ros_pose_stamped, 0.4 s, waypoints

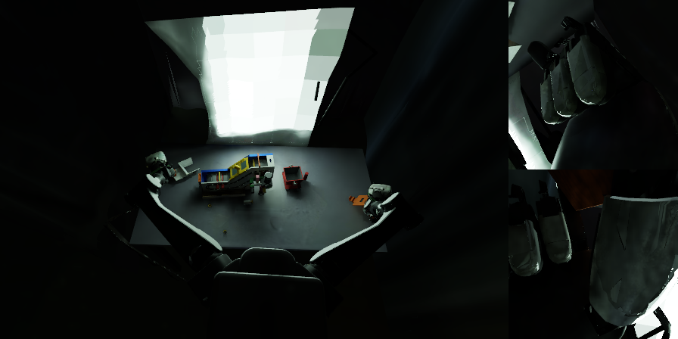R 384 -496 83, 5 8 -100, -83 55 1, 69, tips 27 118 76, 29 24 82, 27 73 8, 43 70 -3, 56 69 -17. L 473 501 94, 38 -41 -83, 73 69 0, 34, tips 26 -99 81, 27 -38 83, 22 -72 16, 38 -71 6, 54 -70 -5. Camera -198 31 1221, 54 4 -84, 9 -100 2
right_pose: {position: {x: 0.3837, y: -0.4959, z: 0.0825}, orientation: {x: -0.472, y: 0.880, z: 0.026, w: 0.041}}
right_gripper: {position: 0.0690}
right_thumb: {thumb_x: 0.0274, thumb_y: 0.1177, thumb_z: 0.0756}
right_index: {index_x: 0.0289, index_y: 0.0240, index_z: 0.0823}
right_middle: {middle_x: 0.0267, middle_y: 0.0733, middle_z: 0.0080}
right_ring: {ring_x: 0.0429, ring_y: 0.0704, ring_z: -0.0033}
right_little: {little_x: 0.0561, little_y: 0.0692, little_z: -0.0173}
left_pose: {position: {x: 0.4728, y: 0.5006, z: 0.0941}, orientation: {x: 0.379, y: 0.878, z: -0.116, w: 0.268}}
left_gripper: {position: 0.0341}
left_thumb: {thumb_x: 0.0258, thumb_y: -0.0991, thumb_z: 0.0806}
left_index: {index_x: 0.0270, index_y: -0.0385, index_z: 0.0825}
left_middle: {middle_x: 0.0216, middle_y: -0.0721, middle_z: 0.0165}
left_ring: {ring_x: 0.0376, ring_y: -0.0714, ring_z: 0.0061}
left_little: {little_x: 0.0543, little_y: -0.0697, little_z: -0.0052}

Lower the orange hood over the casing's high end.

right_pose: {position: {x: 0.4102, y: -0.4356, z: 0.1228}, orientation: {x: -0.511, y: 0.855, z: 0.038, w: 0.086}}
right_gripper: {position: 0.0242}
left_gripper: {position: 0.0398}
left_thumb: {thumb_x: 0.0258, thumb_y: -0.0989, thumb_z: 0.0806}
left_index: {index_x: 0.0270, index_y: -0.0390, index_z: 0.0824}
left_middle: {middle_x: 0.0216, middle_y: -0.0721, middle_z: 0.0164}
left_ring: {ring_x: 0.0375, ring_y: -0.0714, ring_z: 0.0060}
